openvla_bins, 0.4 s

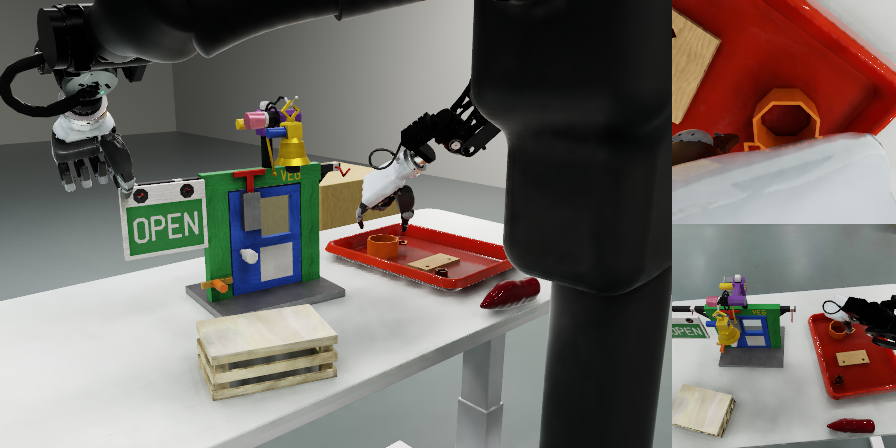R 99 7 1274, 4 91 40, -97 -6 22, 78, tips -28 89 192, -31 187 210, -42 112 160, -63 117 152, -84 123 145. L -294 -42 865, 41 77 49, -57 -20 80, 8, tips 23 126 188, 24 172 197, 32 129 148, 54 134 141, 75 138 136. Camera 391, 0 -97 -25

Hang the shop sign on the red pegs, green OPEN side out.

128 128 128 128 128 128 225 128 128 128 128 128 128 128 128 128 128 128 128 128 128 128 126 129 132 128 128 128 0 128 128 128 128 128 128 128 128 128 128 128 128 128 128 128
